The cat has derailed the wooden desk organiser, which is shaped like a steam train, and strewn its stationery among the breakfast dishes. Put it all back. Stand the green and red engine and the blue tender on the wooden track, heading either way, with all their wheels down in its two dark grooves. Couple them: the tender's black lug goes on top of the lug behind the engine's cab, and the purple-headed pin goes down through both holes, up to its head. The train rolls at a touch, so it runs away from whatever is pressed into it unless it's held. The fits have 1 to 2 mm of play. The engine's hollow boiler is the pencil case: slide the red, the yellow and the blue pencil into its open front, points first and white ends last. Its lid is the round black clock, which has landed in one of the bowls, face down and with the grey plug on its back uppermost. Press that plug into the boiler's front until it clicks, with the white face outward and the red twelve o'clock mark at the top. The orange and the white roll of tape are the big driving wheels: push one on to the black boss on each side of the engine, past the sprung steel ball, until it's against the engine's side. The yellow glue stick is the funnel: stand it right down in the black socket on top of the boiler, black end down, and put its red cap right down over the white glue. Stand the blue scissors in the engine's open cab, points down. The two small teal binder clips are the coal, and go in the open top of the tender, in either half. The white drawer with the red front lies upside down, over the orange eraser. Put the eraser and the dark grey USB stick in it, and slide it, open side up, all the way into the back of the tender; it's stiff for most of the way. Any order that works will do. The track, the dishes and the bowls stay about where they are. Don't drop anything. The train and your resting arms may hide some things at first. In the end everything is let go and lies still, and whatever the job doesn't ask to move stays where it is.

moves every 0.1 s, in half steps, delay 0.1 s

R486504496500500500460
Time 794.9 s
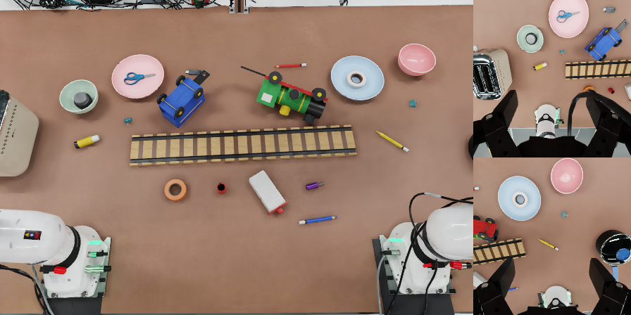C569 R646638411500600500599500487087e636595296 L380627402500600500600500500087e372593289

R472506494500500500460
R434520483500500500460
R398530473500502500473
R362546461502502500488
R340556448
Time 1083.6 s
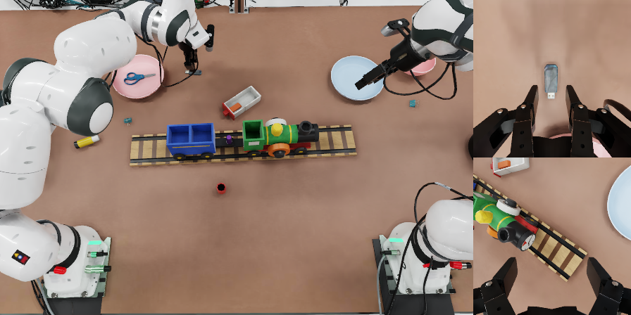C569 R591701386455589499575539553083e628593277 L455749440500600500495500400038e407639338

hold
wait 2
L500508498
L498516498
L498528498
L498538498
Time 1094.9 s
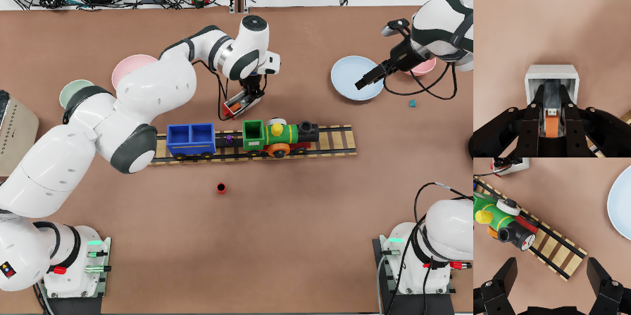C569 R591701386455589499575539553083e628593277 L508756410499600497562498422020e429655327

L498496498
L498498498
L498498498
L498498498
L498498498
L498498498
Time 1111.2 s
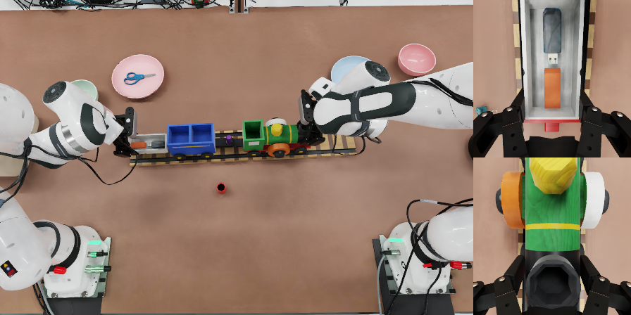C569 R550741364466594498494500600065e619597299 L411749358526597501506500400061e378594290

R500504498498500500460 L518496498
R500506498498500500460 L520498500
R500506498498500500460 L516498500
R500506498 L512498500
R500506498 L510500500
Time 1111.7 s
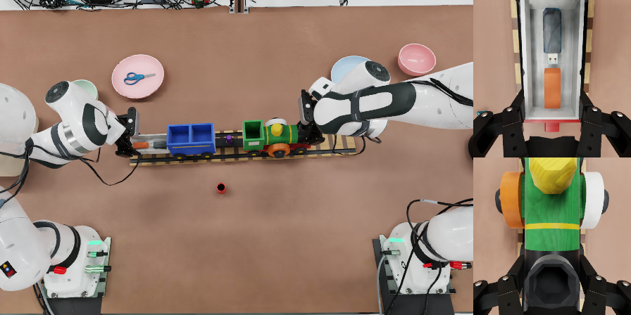C569 R550741364466594498494499600062e619597299 L412749358526597501505500400061e378594290

R500506498 L508500500
R500506498 L508500500
R500506498 L508500500
R500506498 L508500500
R500506498 L506500500
R500506498
R500506498
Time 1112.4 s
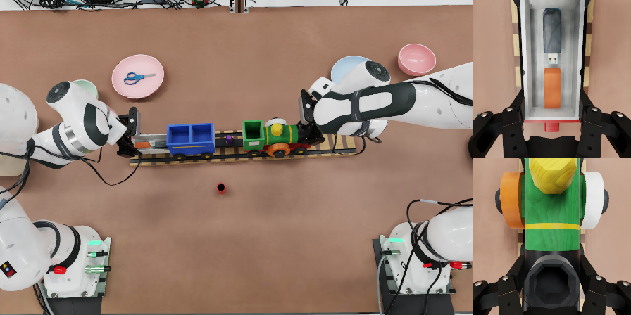C569 R550741364466594498494499600062e619597299 L414749358526596501505500400061e378594290

R500506498
R500506498
R500506498
R500506498
R500506498
R500506498
R500506498
R500506498
R500506498
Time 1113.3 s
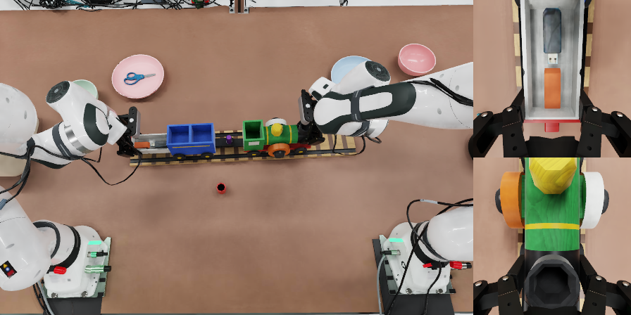C569 R550741364466594498494499600062e619597299 L414748358526596502506500400061e378594290

R500506498
R500506498 L500504500498502498490
R500506498 L504504500
R500506498 L508504500
R500506498 L512504502
R500506498 L516504502
R500506498 L520504502
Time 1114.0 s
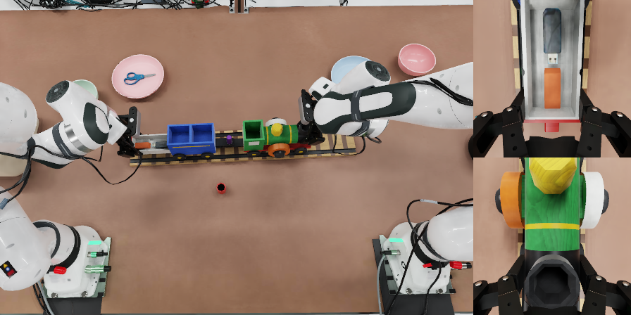C569 R550741364466594498494500600062e620597299 L415748357528596501505499400061e378594290

R500506498 L524504504
R500506498 L520506504
R500506498 L518506502
R500506498 L512506500
R500506498 L510506500
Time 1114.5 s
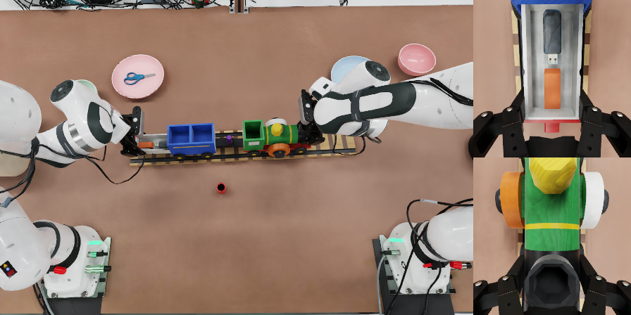C569 R550741364466594498494500600062e620597299 L417748358528596500504499400061e380594290

R500506498 L508506500
R500506498 L506506500
R500506498 L506506500
R500506498 L504506500
R500506498 L504506500
R500506498 L502504500
R500506498 L500504500
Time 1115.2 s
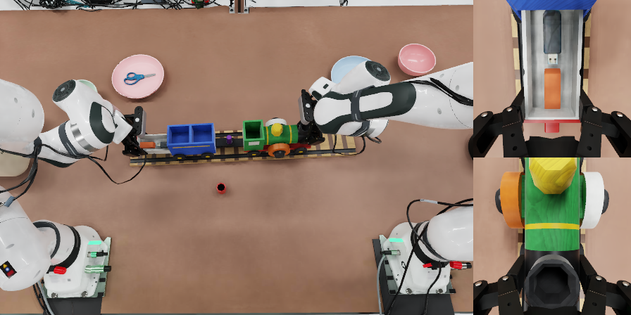C569 R550741364466594498494500600062e620597299 L419749358528596500504499400061e380594291

R500506498 L496502500
R500506498 L496502500
R500506498 L494502500
R500506498 L494502500
R500506498 L496502500
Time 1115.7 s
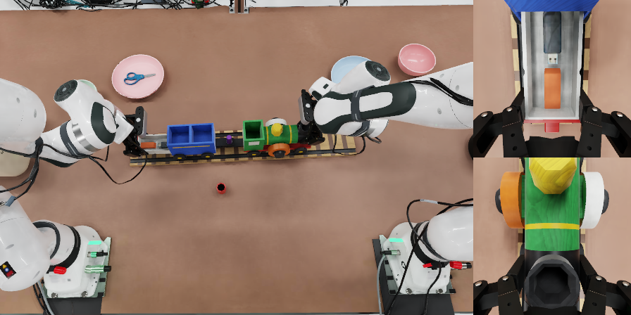C569 R550741364466594498494500600062e620597299 L419749358528596500504499400061e381594291

R500506498 L496500500
R500506498 L496500500
R500506498 L496500500
R500506498
R500506498
R500506498
R500506498 L506500500
R500506498 L514500500
R500506498 L528500500
R500506498 L540500500
R500506498 L552500501
R500506498 L558500505
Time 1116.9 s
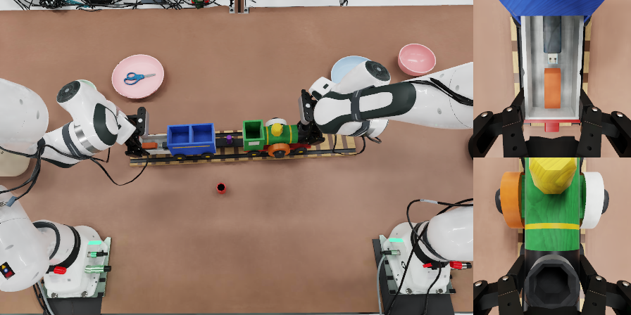C569 R550741364466594498494500600062e620597299 L421749358527596501505499400061e382594291

R500506498 L562500505
R500506498 L562500505500498498490
R500506498 L560500505
R500506498 L560500505
R500506498 L556498503
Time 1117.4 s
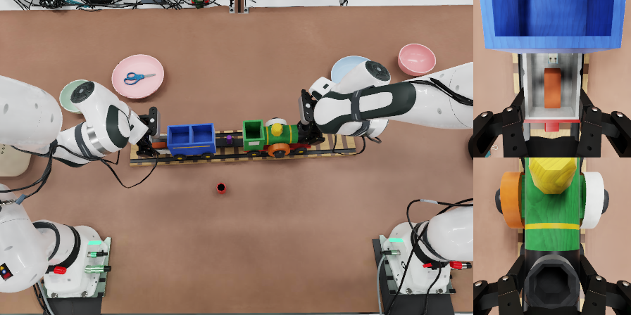C569 R551741364466594498494500600062e620597299 L429749358526596501506500400061e386595292

R498506498 L556498503
R498506498 L546496504
R498506498 L534496504
R496506498 L528496502
R496506498 L526496502
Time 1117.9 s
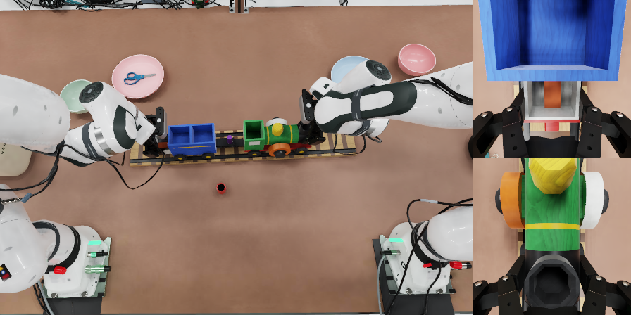C569 R551741364466594498494500600062e620597299 L433749358526596501506500400061e388596293

R496506498 L524496502
R496506498 L520498502
R496506498 L514498502
R496506498 L506498500
R496506498
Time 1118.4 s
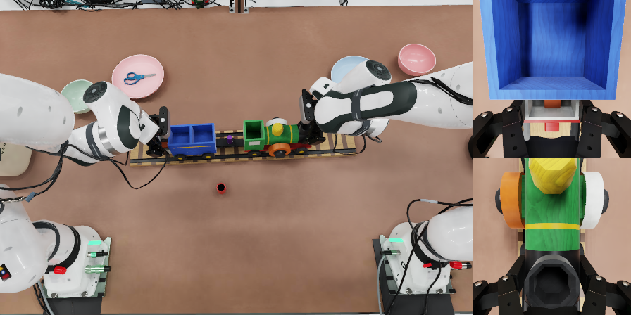C569 R551741364466594498494500600062e620597299 L436749358527596502506500400061e389596293

R496506498
R496506498
R496506498
R496506498
R496506498
R496506498
R496506498
R496506498
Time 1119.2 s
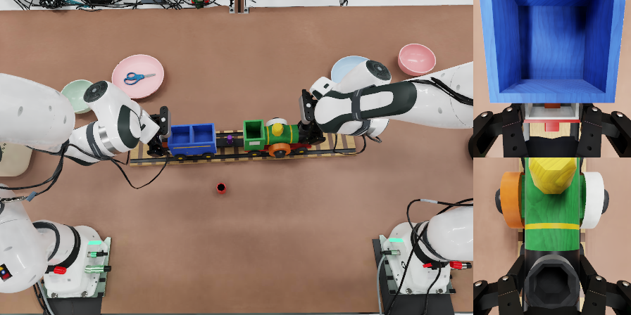C569 R551741364466594498494500600062e620597299 L437749358527596501507499400061e390596293

R496506498
R496506498 L498498500500502500523
R496506498 L498498500500502500523
R496506498 L498498500500502500523
R496506498 L498498500500502500516
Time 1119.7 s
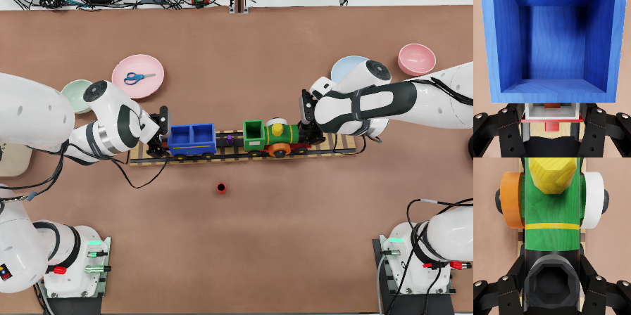C569 R551741364466594498494500600062e620597299 L437749358528596501506499400074e389596293

R496506498
R496506498
R496506498
R496506498
R496506498
R496506498
R496506498
R496506498
R496506498 L488498498500500496500
R496506498 L480496498500500494500
R496506498 L466496496502498488500
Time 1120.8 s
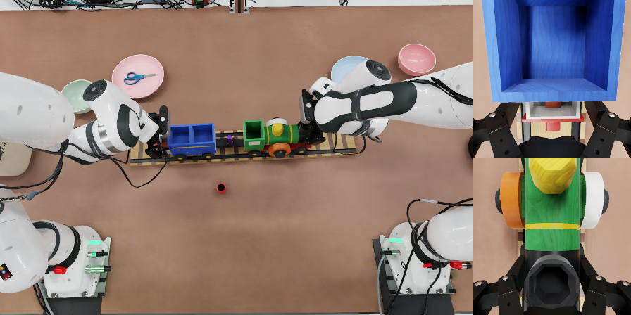C569 R551741364466594498494500600062e620597299 L437749358528596500505499400084e389596293

R496506498 L458492494502496482500
R496506498 L454490488502496480500
R496506498 L452486488502496478500
R496506498 L460484488502496480500
R496506498 L468484490502496482500
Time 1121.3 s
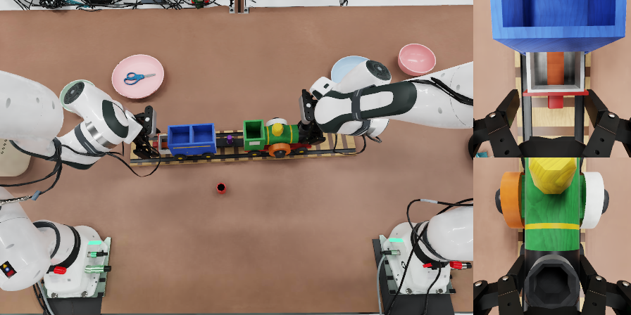C569 R551741364466594498494500600062e620597299 L428750359536593501504499400084e386596294

R496506498 L482486490502496488500
R496506498 L494490490502496492500
R496506498 L500492492502496496460
R496506498 L502494492502496496460
R496506498 L502494492502496498461
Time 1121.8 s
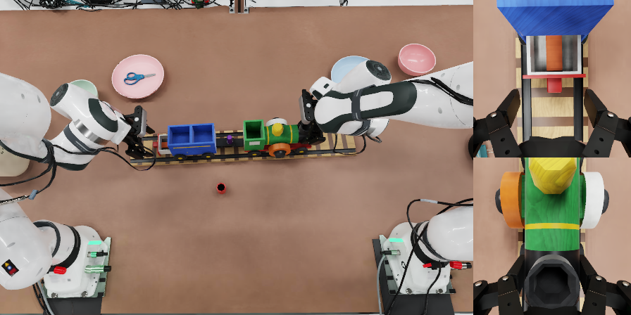C569 R551741364466594498494500600062e620597299 L425748358541591501504499400074e382595293

R496506498 L502496492502496498478
R496506498 L502496494500496498494
R496506498 L502496494
R496506498 L502496496
R496506498 L502498498
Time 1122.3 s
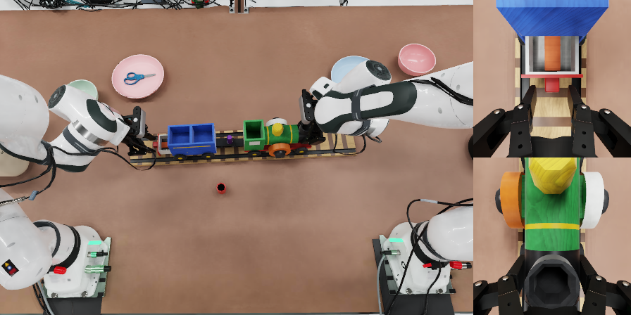C569 R551741364466594498494500600062e620597299 L425748357542591502506499400043e382595292

R496506498
R496506498
R496506498 L498502504
R496506498 L496502504
R496506498 L500502504
R496506498 L506502504
R496506498 L514502504
R496506498 L522502504
R496506498 L532502506
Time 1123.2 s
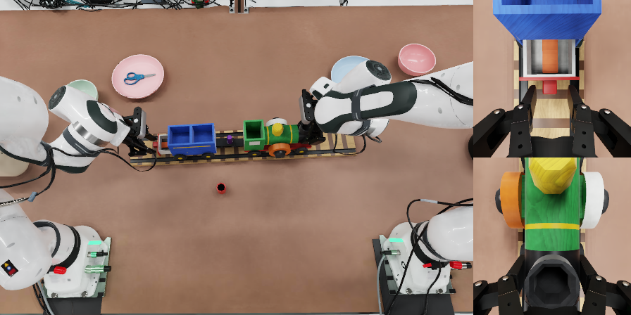C569 R551741364466594498494500600062e620597299 L426747357543590502505500400043e381594291

R496506498 L540502508
R496506498 L546504510
R496506498 L550506512
R496506498 L554508513
R496506498 L556512515
